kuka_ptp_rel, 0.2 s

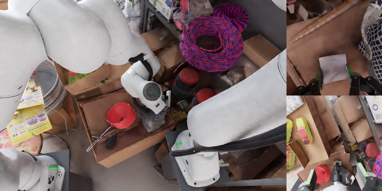R joints 5 -4 9 -121 -1 123 16, 538 -170 304, 10 -1 -99, 0 -100 1, 87. L joints -49 48 -6 -114 93 161 -43, 311 -175 -113, 38 -9 -92, -91 13 -39, 54. Camera -106 -7 718, 47 -17 -87, -19 -98 9

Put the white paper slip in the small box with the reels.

R: GRIP(87.6)
L: PTP_REL {A1 4.32, A2 -8.75, A3 -3.58, A4 -6.88, A5 -12.01, A6 0.93, A7 14.88}
L: GRIP(40.4)
